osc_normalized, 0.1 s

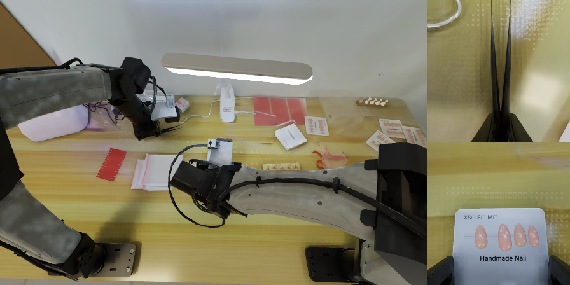R 245 5 26, 66 -3 -75, -5 -100 0, 72. L 352 204 41, 9 -16 -98, -94 -35 -3, 12. Camera 41 12 558, 47 2 -88, 2 -100 -1

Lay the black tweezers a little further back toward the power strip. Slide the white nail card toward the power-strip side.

[0.003, 0.013, -0.002, 0.004, 0.002, 0.030, -0.40, 0.010, 0.007, -0.015, -0.005, 0.001, 0.004, 0.83]
